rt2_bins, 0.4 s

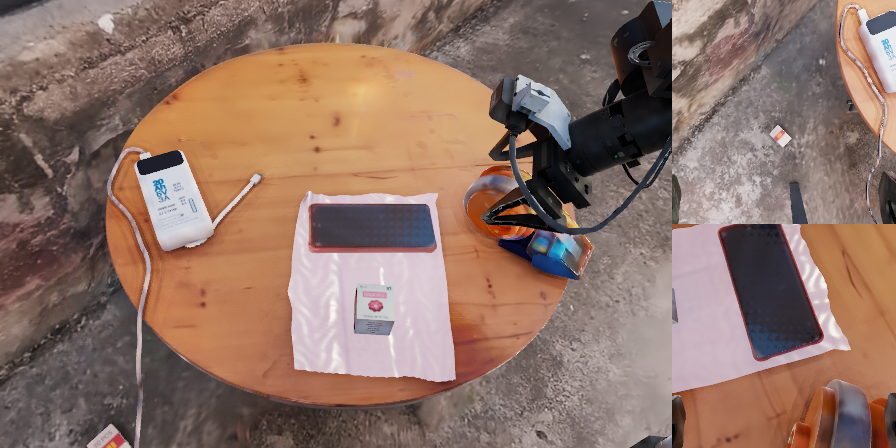R 338 -268 130, 23 59 -77, 93 -36 0, 97. L 272 348 319, 47 -2 -88, -3 -100 0, 98. Camera 6 -31 529, 58 -9 -81, -10 -99 5

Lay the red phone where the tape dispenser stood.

0 138 161 124 117 132 157 0 128 128 128 128 128 128 0
